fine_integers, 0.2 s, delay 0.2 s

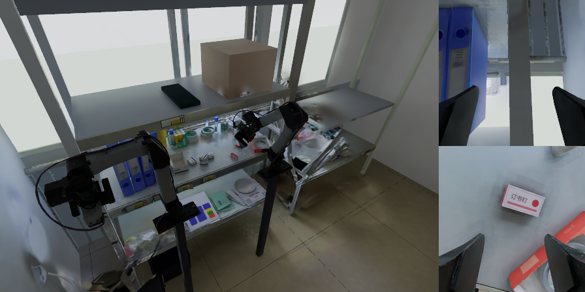R 279 -292 49, 61 10 -79, 39 -90 19, 73. L 112 597 233, 48 2 -87, 1 100 2, 87. Camera -678 503 901, 69 -43 -58, -53 -85 0
27921,-29242,4877,28394,6894,10103,7306,11230,59723,23285,184,26355,270,8700

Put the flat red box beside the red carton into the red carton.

31935,-28820,6729,28817,3350,12522,7332,11239,59710,23309,184,26348,269,8700
